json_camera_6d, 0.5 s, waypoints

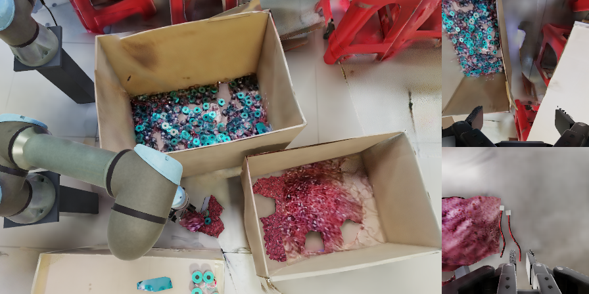R -161 243 1253, 0 27 96, -83 -54 15, 16. L -280 -553 637, 48 18 86, -9 -96 25, 88. Camera 1304, 0 -25 -97
{"right": {"position": [-0.161, 0.243, 1.253], "rotation": [-0.556, 0.799, -0.228, -0.831, -0.536, 0.148], "gripper": 0.016}, "left": {"position": [-0.280, -0.553, 0.637], "rotation": [-0.870, 0.202, 0.449, -0.094, -0.963, 0.252], "gripper": 0.088}}

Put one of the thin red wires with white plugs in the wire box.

{"right": {"position": [-0.161, 0.247, 1.269], "rotation": [-0.557, 0.799, -0.227, -0.831, -0.536, 0.149], "gripper": 0.015}, "left": {"position": [-0.280, -0.553, 0.637], "rotation": [-0.870, 0.202, 0.449, -0.094, -0.963, 0.252], "gripper": 0.088}}
